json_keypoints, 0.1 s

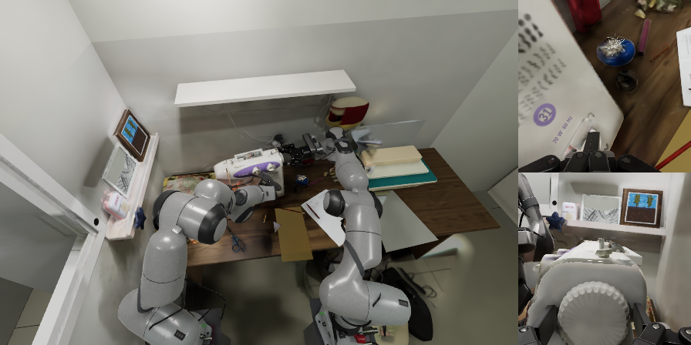R 720 -163 231, -18 98 0, 98 18 11, 74. L 592 -113 115, 53 -49 -69, -77 -62 -16, 0. Camera -127 -2 1159, 63 -3 -77, -8 -100 -3
{"right": {"points": [741.8, -281.5, 230.7, 674.5, -171.7, 225.8, 766.0, -155.1, 235.9]}, "left": {"points": [528.5, -54.5, 198.2, 584.7, -118.9, 113.4, 600.1, -106.5, 116.5]}}

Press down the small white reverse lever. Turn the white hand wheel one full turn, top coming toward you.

{"right": {"points": [742.0, -282.5, 229.2, 667.4, -174.1, 223.6, 773.5, -154.7, 234.5]}, "left": {"points": [528.0, -56.8, 180.1, 583.4, -120.6, 94.3, 598.9, -108.4, 97.5]}}
